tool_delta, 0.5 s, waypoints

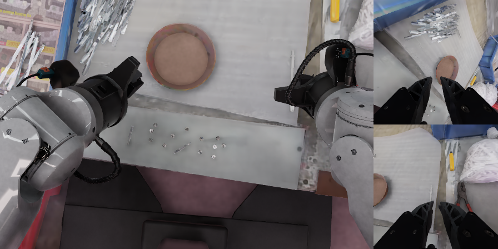R 197 812 176, -2 88 48, 100 4 -3, 16. L -77 800 169, 36 83 43, 58 -56 59, 17. Camera 871, 0 99 13, 100 0 0

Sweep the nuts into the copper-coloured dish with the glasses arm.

R492477516494503501499 L477500523506504488499
